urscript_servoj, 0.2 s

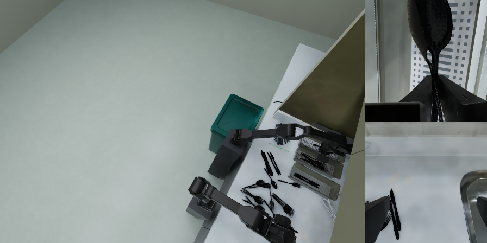R joints -1 70 75 -44 0 0, 353 -229 282, 78 -1 -63, -1 -100 0, 85. L joints 17 138 126 -65 -20 14, 478 434 65, 10 40 -91, 11 -92 -39, 4. Camera -63 -363 1263, -23 37 -90, 85 52 0
servoj([-0.0106, 1.2159, 1.3004, -0.7674, 0.0028, -0.0069]) # right
rq_move(2) # right
servoj([0.2992, 2.4096, 2.1963, -1.1315, -0.3567, 0.2462]) # left
rq_move(242) # left

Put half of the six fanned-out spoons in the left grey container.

servoj([0.3121, 2.4513, 2.2075, -1.1134, -0.3503, 0.2619]) # left
rq_move(198) # left
